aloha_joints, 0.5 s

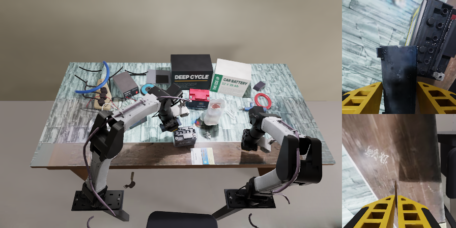R joints -5 86 49 -53 0 103, 231 -349 49, -1 1 -100, -95 31 1, 2. L joints -42 119 103 -62 7 23, 323 15 116, 8 -22 -97, -91 -41 2, 42. Camera -162 43 931, 55 -3 -83, -2 -100 3
[-0.731, 2.082, 1.798, -1.081, 0.124, 0.404, 0.44, -0.091, 1.506, 0.849, -0.926, -0.002, 1.800, 0.02]

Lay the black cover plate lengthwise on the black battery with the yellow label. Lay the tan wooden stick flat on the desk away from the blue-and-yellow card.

[-0.732, 2.056, 1.809, -1.079, 0.126, 0.402, 0.40, -0.093, 1.502, 0.856, -0.929, 0.004, 1.799, 0.00]
